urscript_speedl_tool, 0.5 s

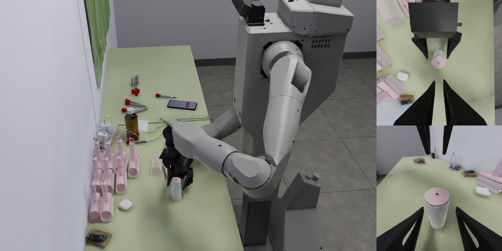R -53 1284 1417, -29 22 -93, -95 0 30, 68. L -57 1180 1385, 1 100 1, 95 -1 -30, 17. Camera 1347, 0 56 83, 100 0 0

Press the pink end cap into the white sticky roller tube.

speedl(in_tool([0.039, 0.004, -0.085, 0.00, 0.00, 0.00]), a=5) # right
rq_move(63) # right
speedl(in_tool([-0.042, -0.003, -0.044, 0.00, 0.00, 0.00]), a=5) # left
rq_move(208) # left
